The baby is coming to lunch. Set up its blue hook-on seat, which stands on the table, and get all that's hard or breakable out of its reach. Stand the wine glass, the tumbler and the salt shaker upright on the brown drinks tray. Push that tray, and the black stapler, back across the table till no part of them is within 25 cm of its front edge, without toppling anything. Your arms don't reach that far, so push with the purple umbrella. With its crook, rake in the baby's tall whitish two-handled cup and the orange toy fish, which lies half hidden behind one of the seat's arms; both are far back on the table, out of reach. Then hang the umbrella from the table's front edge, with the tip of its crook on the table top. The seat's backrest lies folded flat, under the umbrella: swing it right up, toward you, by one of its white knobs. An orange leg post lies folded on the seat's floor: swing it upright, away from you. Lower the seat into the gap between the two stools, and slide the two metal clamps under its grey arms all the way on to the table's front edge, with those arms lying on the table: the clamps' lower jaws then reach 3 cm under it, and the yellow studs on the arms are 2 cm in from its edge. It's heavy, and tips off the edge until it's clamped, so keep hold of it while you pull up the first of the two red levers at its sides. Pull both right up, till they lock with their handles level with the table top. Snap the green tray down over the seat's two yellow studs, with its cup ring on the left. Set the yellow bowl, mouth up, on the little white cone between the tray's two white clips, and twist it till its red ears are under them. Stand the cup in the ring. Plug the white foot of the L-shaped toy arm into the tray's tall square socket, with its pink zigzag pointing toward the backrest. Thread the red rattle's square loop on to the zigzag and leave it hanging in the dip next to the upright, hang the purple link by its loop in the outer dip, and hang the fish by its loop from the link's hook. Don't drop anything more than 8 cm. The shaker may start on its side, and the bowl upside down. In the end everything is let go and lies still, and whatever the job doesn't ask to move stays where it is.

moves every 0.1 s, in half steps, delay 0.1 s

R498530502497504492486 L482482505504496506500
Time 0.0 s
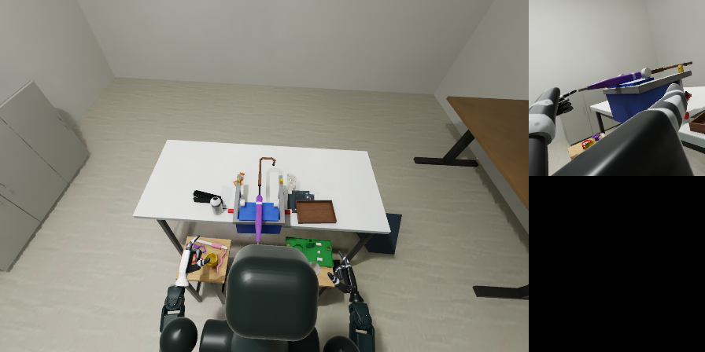C552 R572746329425466556551522583098e584769226 L440746342576453546450504587099e421774239

R498564504493508486486 L461460511509488513500
R500552504493506492500 L466466508507490512500
R502554504493506492500 L464460508511490513500
R500568506493508484500 L457454513511488515500
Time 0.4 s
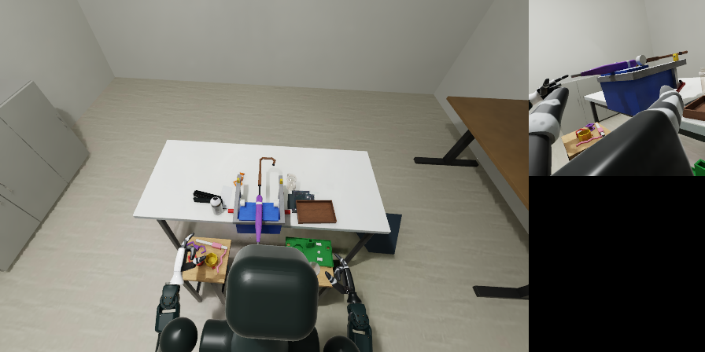C552 R572753330424473559555520581086e582770226 L435742343576456548447499585099e417773241

R499580508493510482500 L449446515513486517500
R499580508493510482500 L449442513513486519500
R497580508493510484500 L449442513513484519500
R497576508493510484500 L449442511513486519500
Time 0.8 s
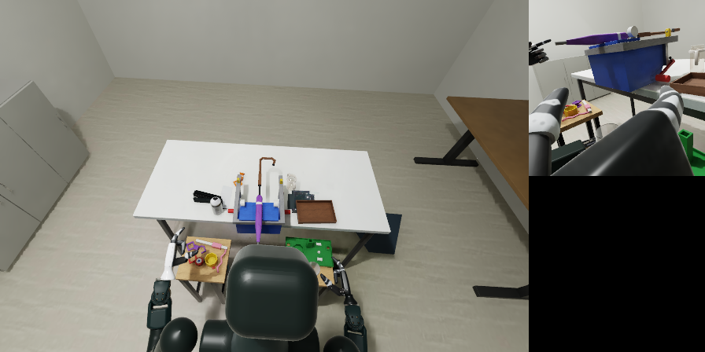C552 R571767331424486564562514577086e579771226 L427734346577462551441489580099e411772244

R497578508493510484500 L449444513513486517500
R495576508493510484500 L447448514511486517500
R493578509493510484500 L449450513511486517500
R493574509493508486500 L459458511509488515500
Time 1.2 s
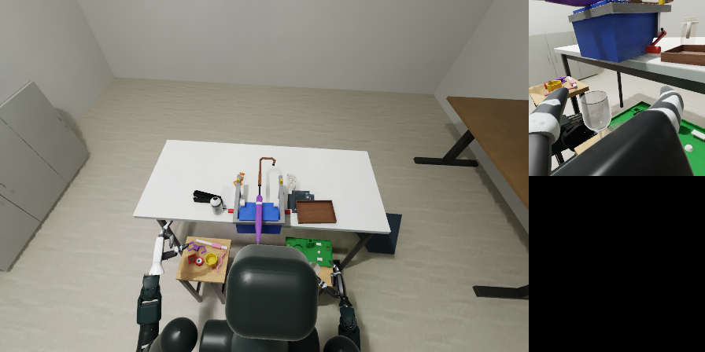C552 R571782332428500569569508572086e576773227 L417725349577467555437476574099e404769248

R492566507493506488500 L468468508507490510500
R494556506495506490500 L478476505507492508500
R494544506495506492500 L482482505506494506500
R494536504496504494500 L484486503504496504500
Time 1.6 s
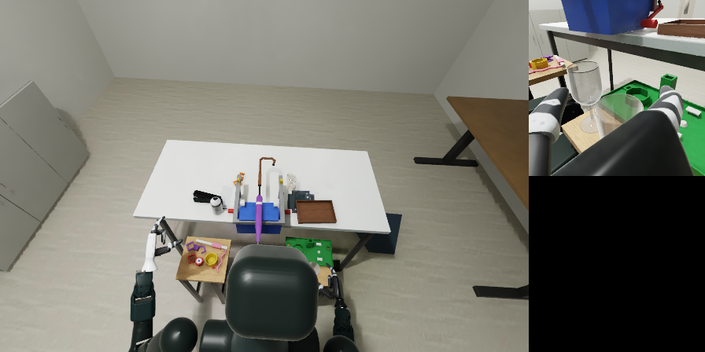C552 R571793334431509572572504569086e573774229 L412720350576470557435470570099e400766250

R494528502498504496500 L490490501
R496526502498502496500e508500505 L494492500
R494524502498502496500e512498503 L498494500
R500520500 L498494498
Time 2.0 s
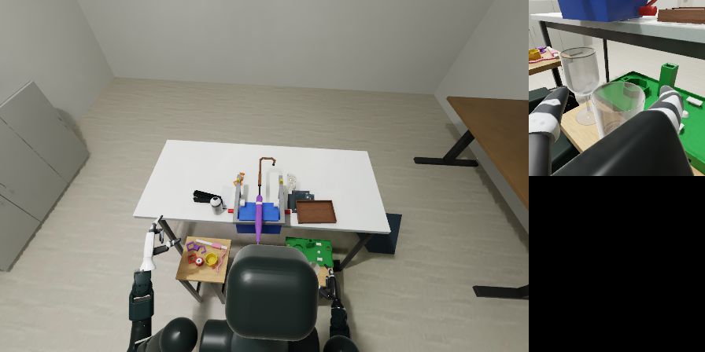C552 R569799334433512573574503567086e572775231 L411719351576470558435469569099e399766251

R508518499498502494500 L498494498
R502520500498502494500 L498494498
R500518502 L498494498
R498512500 L498496500
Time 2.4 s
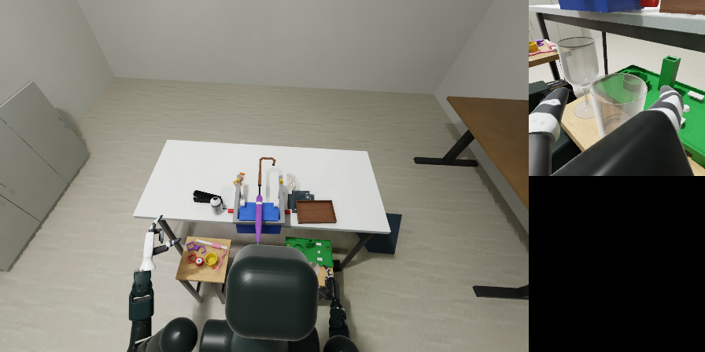C552 R569801335434515574574501567086e573775231 L411719351576470558435469569099e399766251

R500508500e508498499
R500506500e508498499
R500506498
R504504500
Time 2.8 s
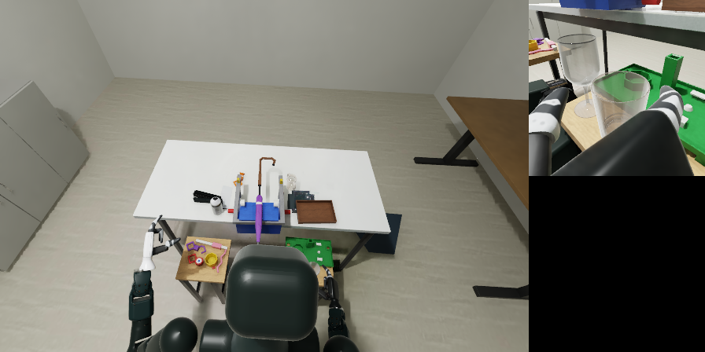C552 R568802335434515573574501567086e573775232 L411719351575470558434468568099e399766251

R504504498
R500504498
R500504498
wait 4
R491506511
R483512519
R481512523
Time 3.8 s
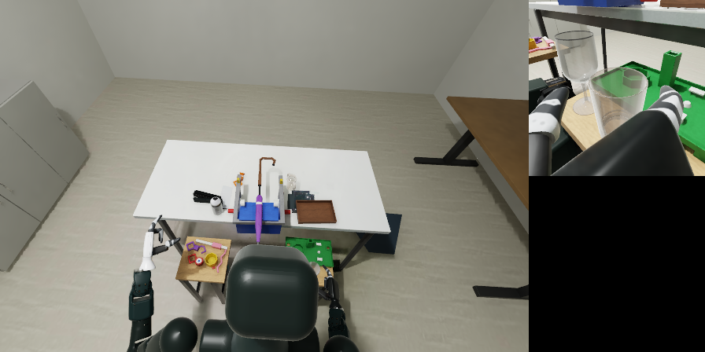C552 R569804335434516574575501566085e573775233 L411719351575470558434468568099e399766251

R483506519
R483504515e507500514
R485504513e513500513
R489504513
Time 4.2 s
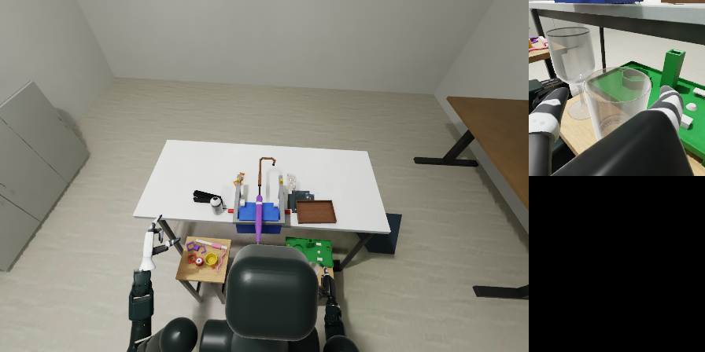C552 R565806338434515574575501566085e572776236 L411719351575470558434468568099e399766251

R497504514
R493504514
R491504513
R493502509500500498467
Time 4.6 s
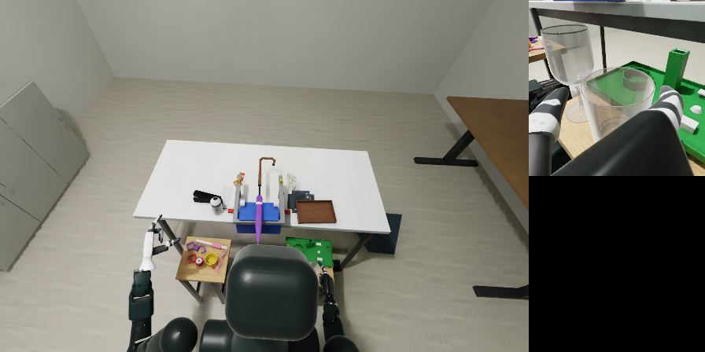C552 R565807340434515574575501566085e573776238 L411719351575470558434468568099e399766251

R494500504500500498467e508498503
R496500502500500498490e510498501
R498502500500498498492
R498502500500498500492
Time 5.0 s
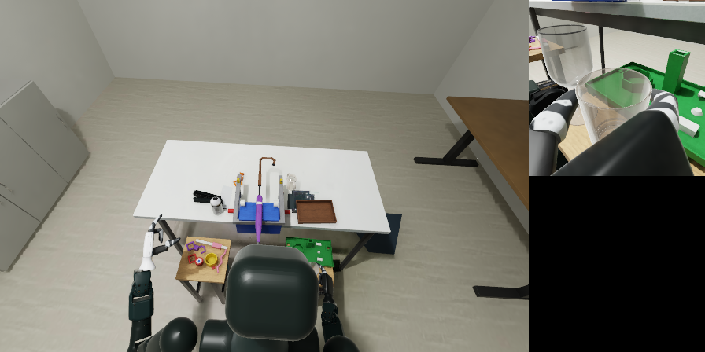C552 R564807341435515575575501566065e573776239 L411719351575470558434468568099e399766251

R498500500500498500492
R498502500
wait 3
R502480498
R504458496498500500490
R508438499
R514428505506500498490
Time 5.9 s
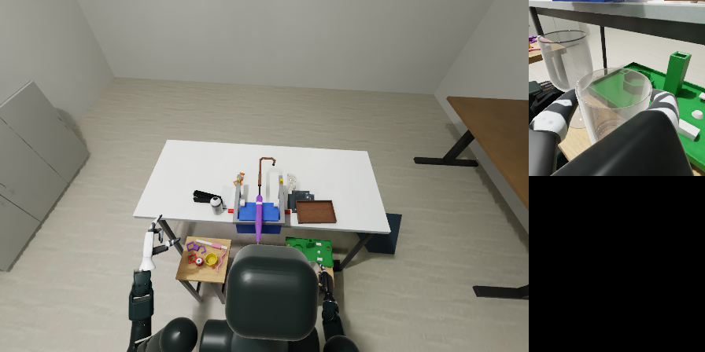C552 R563804341434517573575503566065e575776238 L411719351575470558434468568099e399766251

R530422528512500495490
R547412551516500493490
R551404569517498491490
R549398577519496489490
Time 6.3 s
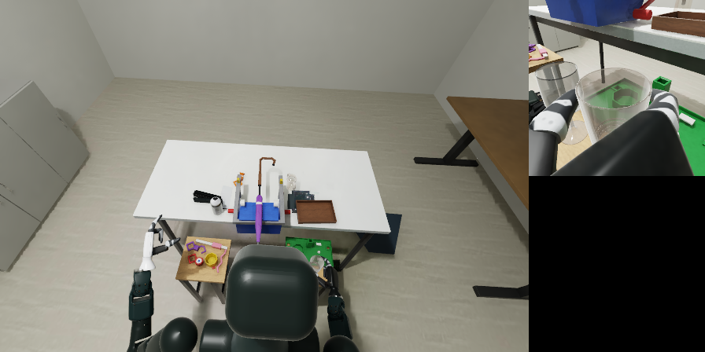C552 R569792346434516574575498567065e579774239 L411719351575470558434468568099e399766251

R545402581519496489490
R544404585517498491490
R538406592514498493490
R534404594514498495490
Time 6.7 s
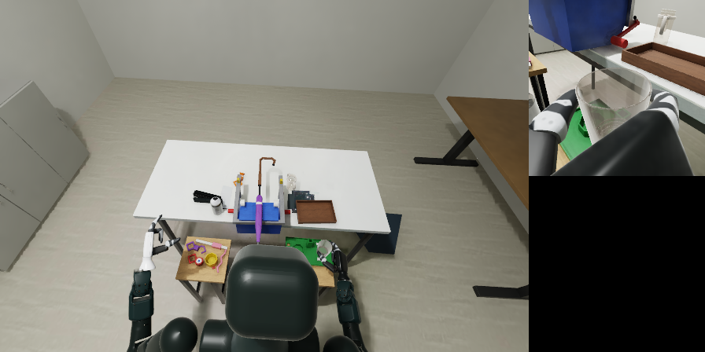C552 R576778360434514573573489568065e587772252 L411719351575470558434468568099e399766251

R529406600512498497490
R525410605508498499490
R517424599504498502490
R510436590504500502490
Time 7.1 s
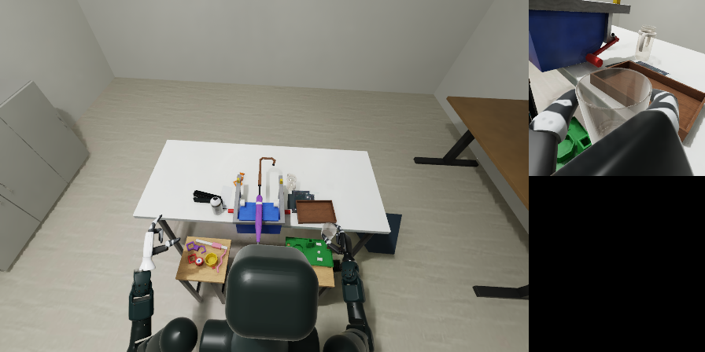C552 R582767378433514573572488569065e592768268 L411719351575470558434468568099e399766251

R505448582502500504490
R505460576498500506490
R503468570496502506490
R502472560496504506490
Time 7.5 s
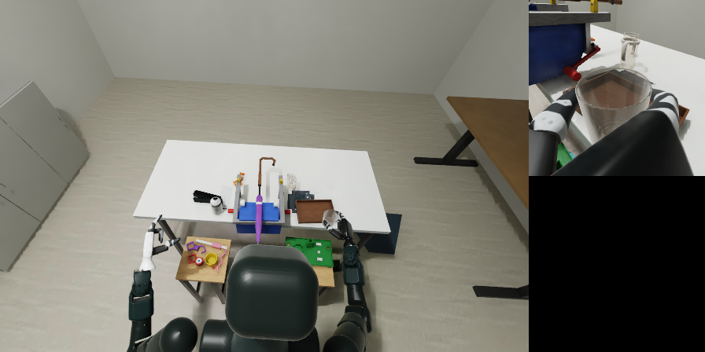C552 R584762392434515573573492568065e592763283 L411719351575470558434468568099e399766251

R499476548498502506490
R496476536500500506490
R500480530500502506490
R500482526500502504490
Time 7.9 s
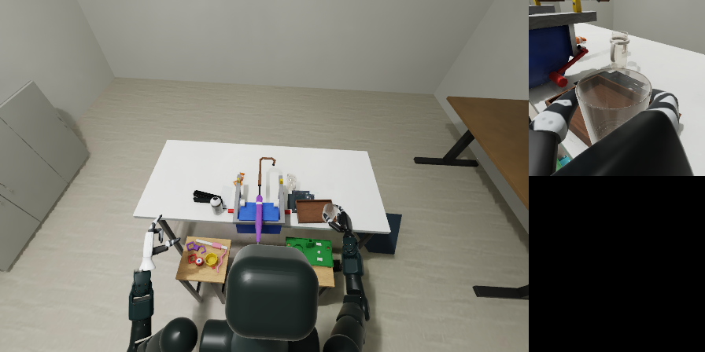C552 R585762400435517574574497567065e591759291 L411719351575470558434468568099e399766251

R497484522500500504490
R497484520500500504490
R499486520500502504490
R499486520
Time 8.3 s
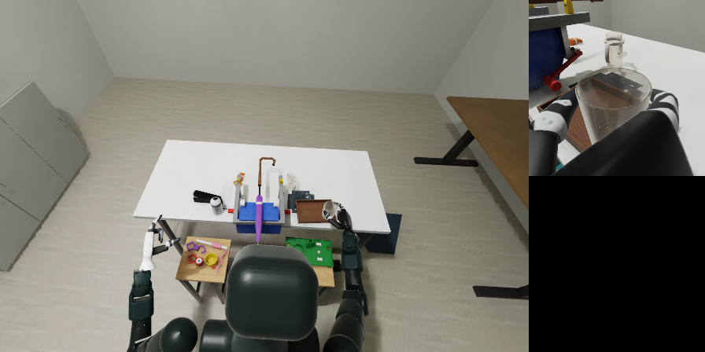C552 R586762403435517574575500566065e590757294 L411719351575470558434468568099e399766251

R497486516500500504490
R497484510
R496482506
R498486504
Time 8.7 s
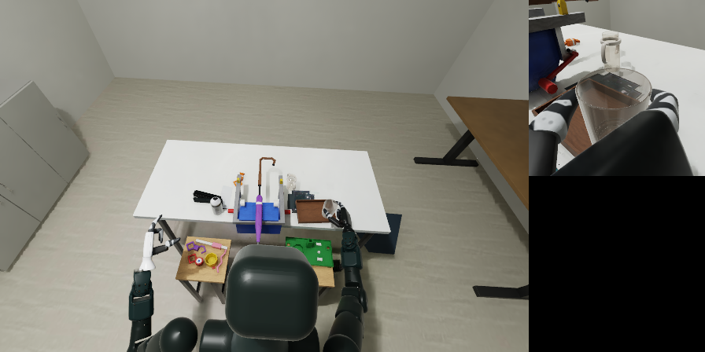C552 R586762405435518574576502565065e590756296 L411719351575470558434468568099e399766251

R498488502
R496486502
R498488502
R500492502
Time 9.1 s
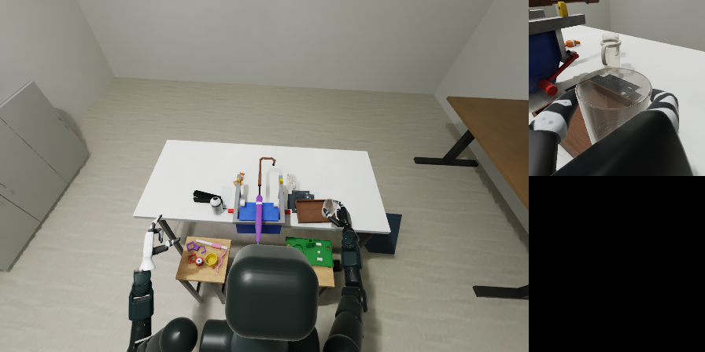C552 R586761406435517574576502566065e590756297 L411719351575470558434468568099e399766251

hold
hold
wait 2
R504510502504500502490
R508516503506500502490
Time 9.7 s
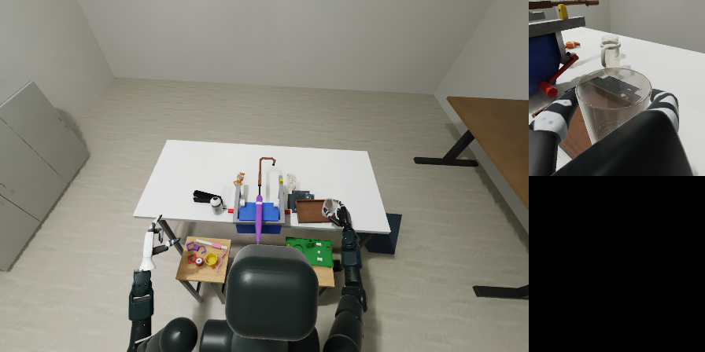C552 R586761406435516574575501566065e589755297 L411719351575470558434468568099e399766251

R508518503
R504514504
R500510504
R500510502
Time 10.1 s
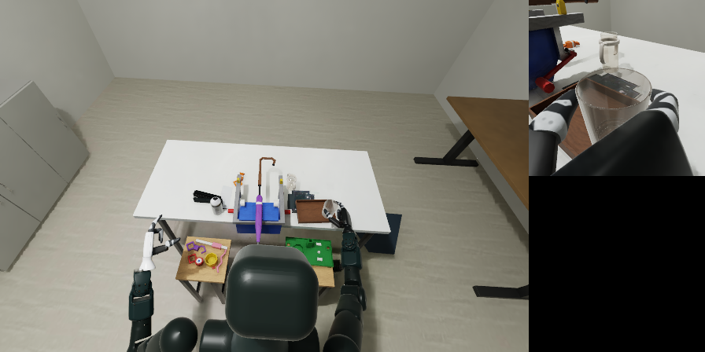C552 R587764406435514574575501566065e589755298 L411719351575470558434468568099e399766251

R500512502
R498514500
R498514500
R496510500
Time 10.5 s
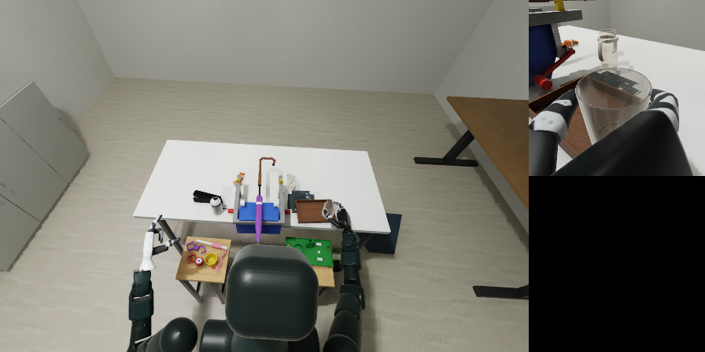C552 R588766406435514575576501565065e588755299 L411719351575470558434468568099e399766251

R498504502
hold
hold
hold
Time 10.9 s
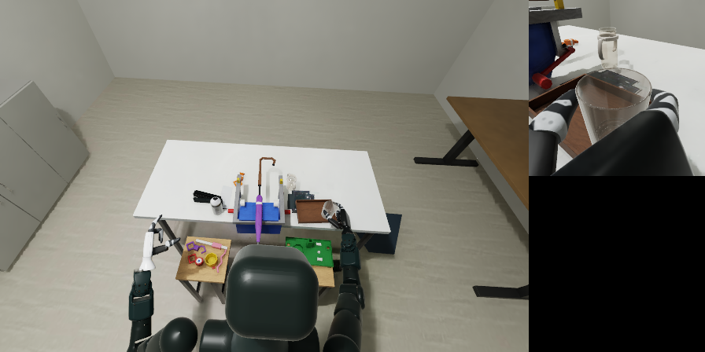C552 R587767407435514575576502565065e588755299 L411719351575470558434468568099e399766251

hold
hold
R498500500500498500518
R500500500500498500518
R500500500500500500508
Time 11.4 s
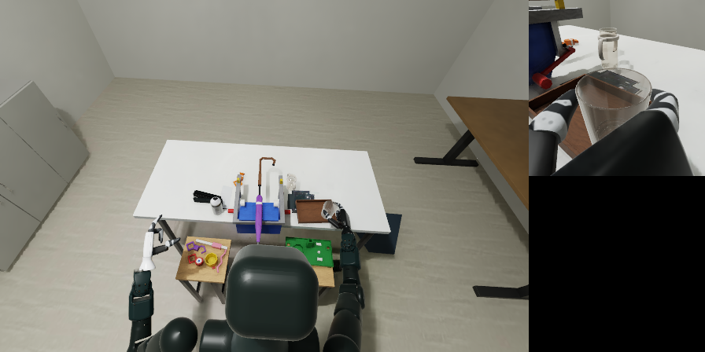C552 R587767407435513575575501566068e588755299 L411719351575470558434468568099e399766251

R502506498
R502510496
R502508498
R502506498
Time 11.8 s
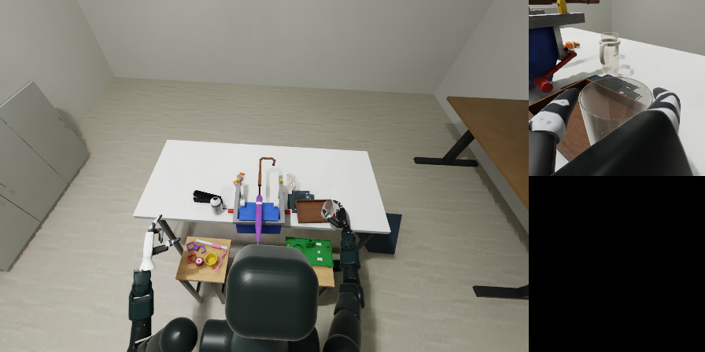C552 R586765407434512574575500566072e588755299 L411719351575470558434468568099e399766251

R517498485
R530490472
R527494476
R528496476
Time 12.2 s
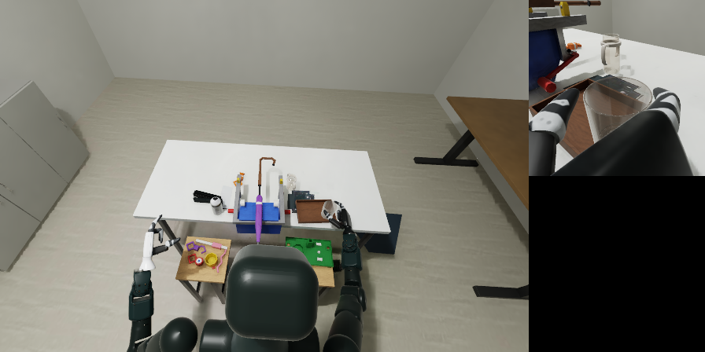C552 R588764405434512574575500566072e589756297 L411719351575470558434468568099e399766251

R523492476
R521492477
R521494479
R515498485
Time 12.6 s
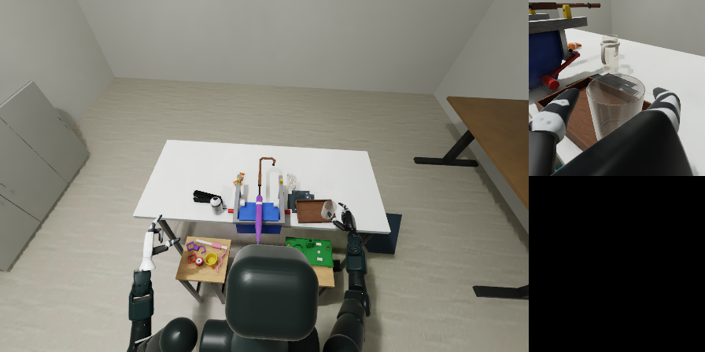C552 R592762401434512574575500566072e592757293 L411719351575470558434468568099e399766251

R511498487
R511498487
R511496487
R513496487
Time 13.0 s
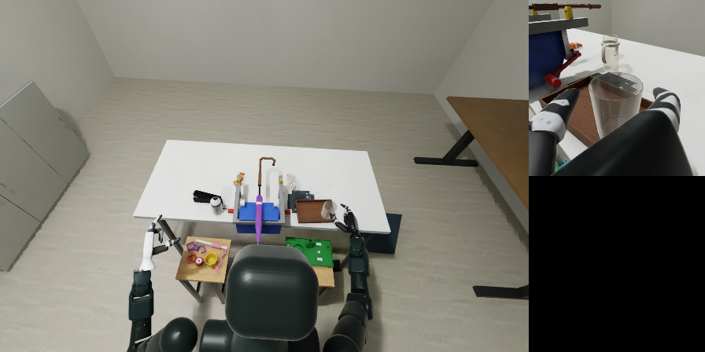C552 R594761399434513574575500566072e594757291 L411719351575470558434468568099e399766251

R511496489
R508498493
R504500496
hold
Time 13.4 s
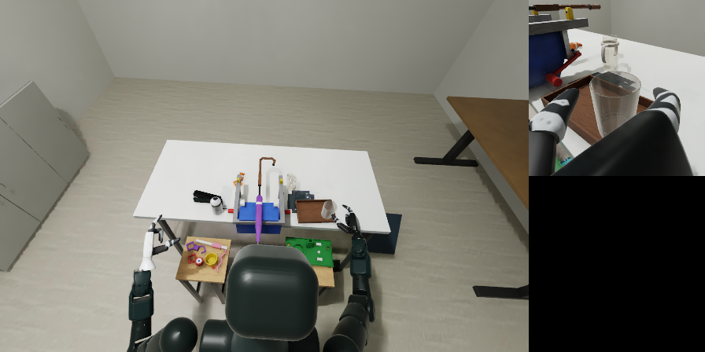C552 R595761398434513574575500566072e595757289 L411719351575470558434468568099e399766251

hold
hold
R489506479498492494500
R477512459495484488500
R472518444493478482500
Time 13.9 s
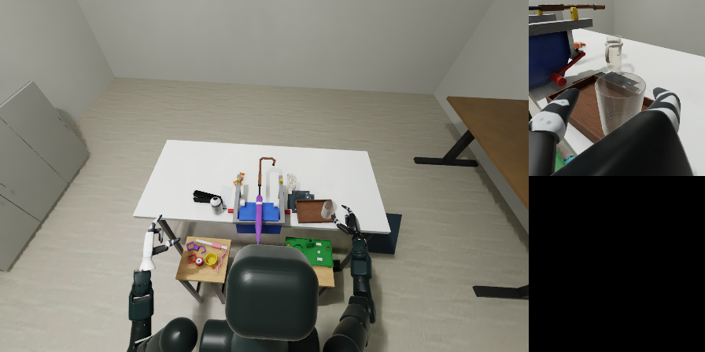C552 R593760395432514572573499569072e596757287 L411719351575470558434468568099e399766251

R470526434493474478500
R481520447495482482500
R479522449495482482500
R466524444493476480500
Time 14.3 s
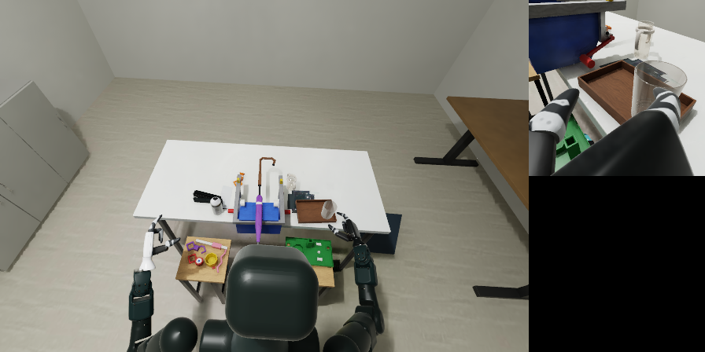C552 R588763385424524561562495579072e601758280 L411719351575470558434468568099e399766251

R471520452495480484500
R473520452497480482500
R462526446495476480500
R469522454495480484500
